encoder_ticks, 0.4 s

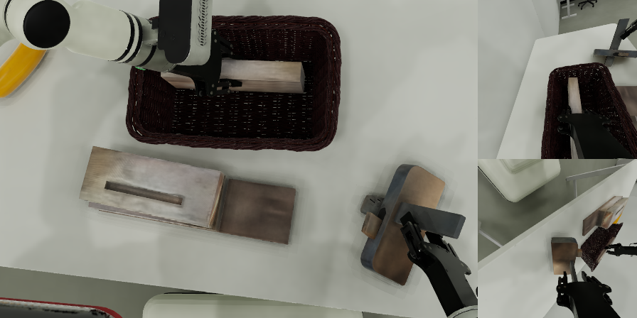R joints -38 70 -135 -106 -143 18 46, 200 -302 96, 76 25 -60, 29 70 65, 42. L joints -72 -108 134 40 -92 -50 61, 423 -49 97, 14 -47 -87, -98 6 -18, 29. Camera 134 -200 850, 21 17 -96, 3 -98 -17
1613,2847,517,847,426,2247,2572,42,1226,824,3575,2500,1006,1478,2748,29

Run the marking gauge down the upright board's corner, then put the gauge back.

1631,2877,523,864,426,2232,2565,42,1200,908,3569,2616,1011,1433,2655,0
